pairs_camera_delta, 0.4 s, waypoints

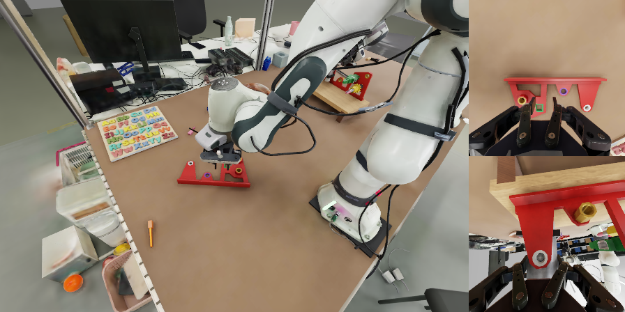R 561 -538 1139, -78 61 -11, 54 58 -61, 65. L -49 41 754, -8 64 77, -100 -7 -5, 43. Camera 669, 7 -65 -76

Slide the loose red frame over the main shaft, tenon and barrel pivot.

R: position x=+4 y=-1 z=+1 rotation rx=+0.2 ry=+0.3 rz=-0.3 grip=-40 | L: position x=+0 y=+0 z=+0
